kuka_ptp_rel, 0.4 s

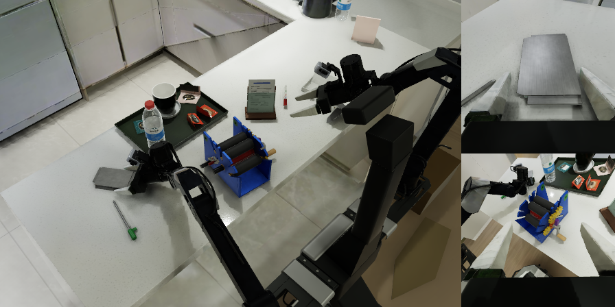R joints 20 82 -35 -23 19 6, 324 -148 271, 68 61 -41, 55 -79 -27, 98. L joints -15 171 -128 -16 49 -20, 645 302 16, 72 59 -35, 61 -79 -6, 98. Camera -235 649 1148, 48 -45 -75, -69 -73 0

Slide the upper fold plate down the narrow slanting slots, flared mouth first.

R: GRIP(99.0)
L: PTP_REL {A1 -0.01, A2 0.10, A3 -0.28, A4 0.18, A5 -0.32, A6 0.23}
L: GRIP(68.4)
